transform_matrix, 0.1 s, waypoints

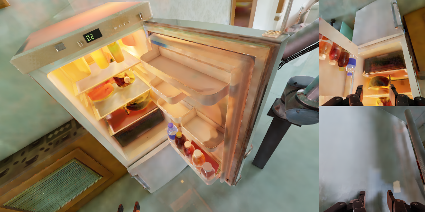R 207 -11 202, -16 85 -50, -98 -18 0, 40. L 238 472 310, 64 -58 -51, 67 74 0, 48. Camera 12 381 808, 62 -39 -68, -69 -67 -25
right matrix: 0.091 -0.983 -0.157 0.207 -0.489 -0.182 0.853 -0.011 -0.868 -0.001 -0.497 0.202; gripper: 0.040
left matrix: -0.376 0.668 0.642 0.238 0.338 0.744 -0.577 0.472 -0.863 0.000 -0.505 0.310; gripper: 0.048

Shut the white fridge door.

right matrix: 0.048 -0.996 -0.080 0.209 -0.495 -0.093 0.864 0.017 -0.868 -0.002 -0.497 0.202
left matrix: -0.375 0.674 0.637 0.237 0.338 0.739 -0.584 0.473 -0.864 -0.004 -0.504 0.310
